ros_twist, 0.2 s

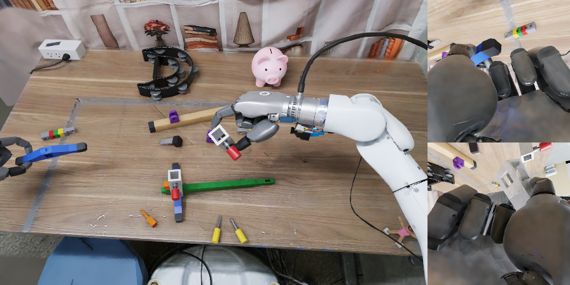R 465 -16 236, -27 56 -78, -74 -64 -20, 31, tips -38 -145 234, -37 -186 234, -9 -140 134, 11 -142 126, 27 -153 114. L 459 481 134, 28 -50 -82, 94 30 14, 18, tips -37 155 225, -38 181 226, -13 148 138, 9 151 137, 24 157 119. Camera 111 -3 786, 53 2 -85, 3 -100 0

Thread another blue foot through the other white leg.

right_twist: {linear: {x: -0.023, y: 0.084, z: 0.041}, angular: {x: -0.14, y: 0.04, z: 0.25}}
right_gripper: {position: 0.000}
right_thumb: {thumb_x: 0.000, thumb_y: 0.000, thumb_z: 0.000}
right_index: {index_x: 0.000, index_y: 0.000, index_z: 0.000}
right_middle: {middle_x: 0.000, middle_y: 0.000, middle_z: 0.000}
right_ring: {ring_x: 0.000, ring_y: 0.000, ring_z: 0.000}
right_little: {little_x: 0.000, little_y: 0.000, little_z: 0.000}
left_twist: {linear: {x: 0.036, y: -0.082, z: 0.056}, angular: {x: 0.01, y: -0.15, z: -0.26}}
left_gripper: {position: 0.000}
left_thumb: {thumb_x: 0.000, thumb_y: 0.000, thumb_z: 0.000}
left_index: {index_x: 0.000, index_y: 0.000, index_z: 0.000}
left_middle: {middle_x: 0.000, middle_y: 0.000, middle_z: 0.000}
left_ring: {ring_x: 0.000, ring_y: 0.000, ring_z: 0.000}
left_little: {little_x: 0.000, little_y: 0.000, little_z: 0.000}
